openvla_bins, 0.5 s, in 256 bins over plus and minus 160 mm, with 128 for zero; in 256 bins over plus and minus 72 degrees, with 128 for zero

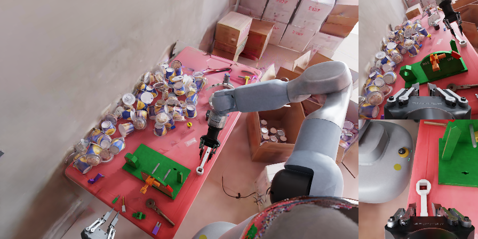R 116 190 948, -23 90 38, -91 -34 26, 32. L -209 300 661, 22 -36 91, 78 63 6, 18. Camera 906, 0 -60 -80

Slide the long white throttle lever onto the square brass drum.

126 134 130 128 128 128 80 128 128 128 128 128 128 47
